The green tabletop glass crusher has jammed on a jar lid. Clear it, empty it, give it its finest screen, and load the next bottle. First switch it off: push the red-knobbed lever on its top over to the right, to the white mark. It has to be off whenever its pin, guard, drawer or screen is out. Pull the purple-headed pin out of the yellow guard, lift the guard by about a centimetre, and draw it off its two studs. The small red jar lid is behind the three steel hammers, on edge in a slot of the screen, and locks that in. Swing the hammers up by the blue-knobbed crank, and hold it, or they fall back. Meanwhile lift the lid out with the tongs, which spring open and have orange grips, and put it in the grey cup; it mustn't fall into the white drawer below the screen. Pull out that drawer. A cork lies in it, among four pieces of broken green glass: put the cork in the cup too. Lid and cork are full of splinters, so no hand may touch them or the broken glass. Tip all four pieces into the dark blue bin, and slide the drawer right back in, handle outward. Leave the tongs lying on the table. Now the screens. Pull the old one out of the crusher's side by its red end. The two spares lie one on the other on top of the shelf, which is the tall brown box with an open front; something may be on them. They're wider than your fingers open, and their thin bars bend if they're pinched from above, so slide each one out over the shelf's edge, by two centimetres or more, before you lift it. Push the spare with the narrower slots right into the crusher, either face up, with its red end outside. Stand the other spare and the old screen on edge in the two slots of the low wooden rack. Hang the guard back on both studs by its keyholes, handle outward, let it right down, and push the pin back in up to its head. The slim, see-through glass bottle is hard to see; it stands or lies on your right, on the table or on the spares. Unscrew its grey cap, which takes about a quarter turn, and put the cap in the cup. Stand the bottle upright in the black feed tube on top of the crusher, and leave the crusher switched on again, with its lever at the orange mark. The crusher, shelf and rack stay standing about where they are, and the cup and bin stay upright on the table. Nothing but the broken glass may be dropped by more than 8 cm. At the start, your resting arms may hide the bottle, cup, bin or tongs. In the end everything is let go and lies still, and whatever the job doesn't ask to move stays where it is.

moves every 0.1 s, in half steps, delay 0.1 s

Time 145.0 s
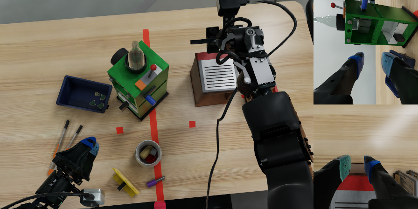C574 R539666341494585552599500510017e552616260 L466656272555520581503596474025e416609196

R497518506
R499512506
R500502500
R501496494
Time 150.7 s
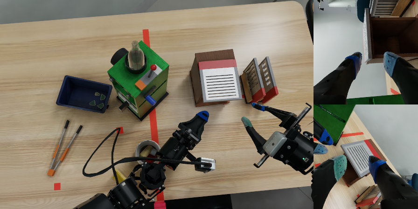C574 R549647287432526569547443568029e593603206 L532668290566508575496600493031e459639222

R511494475526478483500 L496502500
R513494475526478483500
R511494475528478483500
R511496475528478483500e499502494
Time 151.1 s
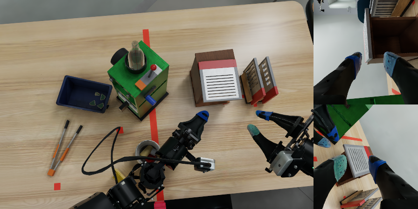C574 R550645282425522562531428562029e593601206 L531669290566508575495600493031e458639223

R508498485515488490500
R509496491513492493500
R506496484517488492500
R508498485519488490500
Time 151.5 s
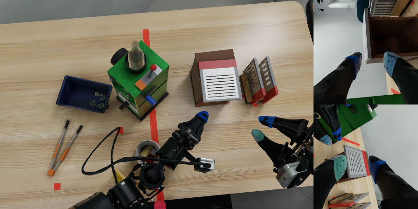C574 R551643278419520556516416552029e593600206 L531669290566509575495600493031e458639223

R507500491511494495500
R507500491509494495500
R505498486513490491500
R508498485517488490500
